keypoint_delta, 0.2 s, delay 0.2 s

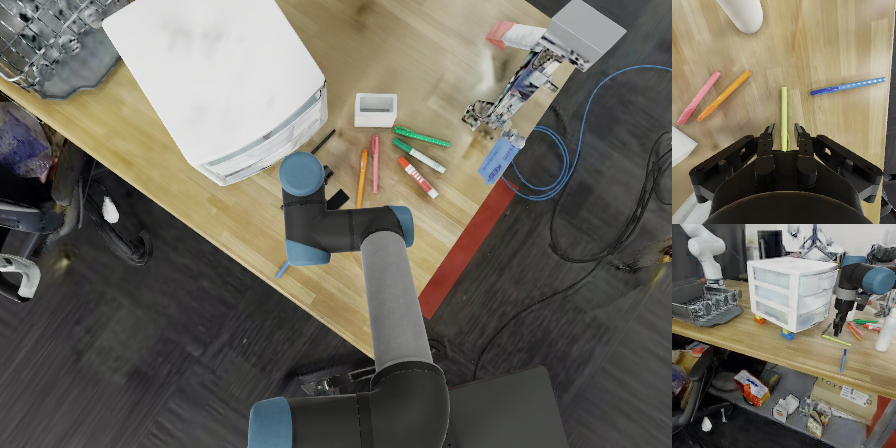R -59 1162 156, 0 100 0, -73 0 -69, 31. Camera 1217, 0 100 8, 100 0 0

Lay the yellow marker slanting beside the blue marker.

R499533500496499496503499503
